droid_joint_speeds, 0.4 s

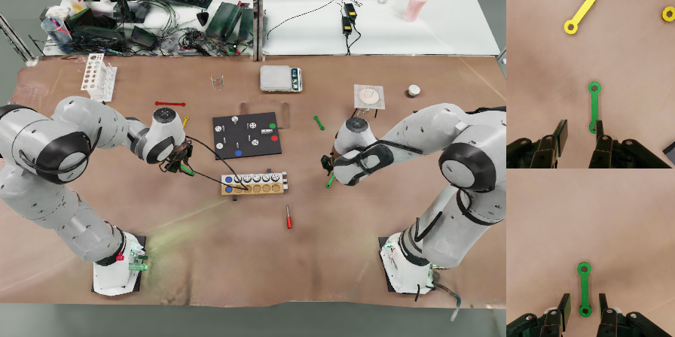R joints 60 3 -22 -159 6 160 64, 299 -292 47, 0 0 -100, -51 -86 1, 36. L joints -45 1 11 -157 3 157 -91, 330 315 66, 1 1 -100, 82 -58 0, 35. Camera -300 28 1286, 45 0 -89, 0 -100 0

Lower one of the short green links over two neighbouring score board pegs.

[0.00, 0.00, 0.00, 0.00, 0.00, 0.00, 0.00, 0.60, 0.01, 0.04, -0.01, 0.00, -0.02, 0.03, 0.02, 0.60]
